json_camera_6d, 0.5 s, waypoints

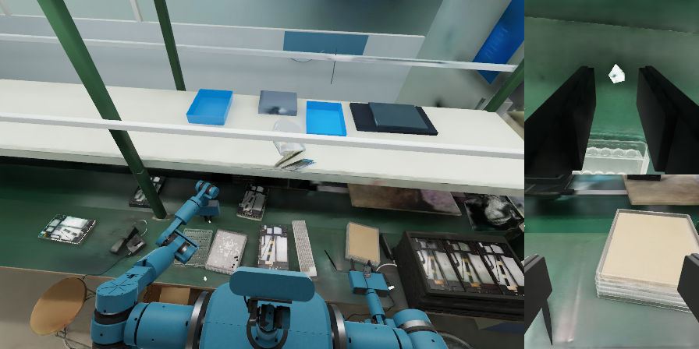R 463 417 1137, 9 -46 88, 99 7 -7, 72. L -310 259 1407, -2 68 73, 100 1 2, 23. Camera 1252, 2 -67 -74
{"right": {"position": [0.463, 0.417, 1.137], "rotation": [0.035, -0.883, -0.469, 0.995, 0.075, -0.067], "gripper": 0.072}, "left": {"position": [-0.310, 0.259, 1.407], "rotation": [-0.007, -0.732, 0.681, 1.000, 0.011, 0.023], "gripper": 0.023}}

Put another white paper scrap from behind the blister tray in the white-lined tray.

{"right": {"position": [0.463, 0.417, 1.137], "rotation": [0.034, -0.883, -0.469, 0.995, 0.073, -0.067], "gripper": 0.072}, "left": {"position": [-0.310, 0.272, 1.421], "rotation": [-0.008, -0.731, 0.682, 1.000, 0.014, 0.026], "gripper": 0.024}}
